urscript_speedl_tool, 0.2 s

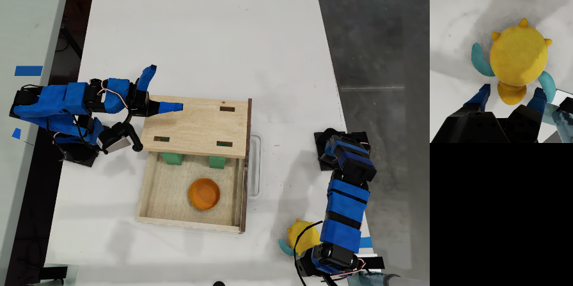R 188 596 -22, -5 99 -12, 94 9 34, 59. L -76 425 266, 99 15 0, -15 99 -6, 99. Camera 635, -1 92 39, 100 1 0

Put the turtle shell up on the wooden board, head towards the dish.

speedl(in_tool([0.004, 0.007, 0.046, -0.04, 0.05, 0.00]), a=5) # right
rq_move(122) # right
speedl(in_tool([0.000, 0.000, 0.000, 0.00, 0.00, 0.00]), a=5) # left
rq_move(32) # left
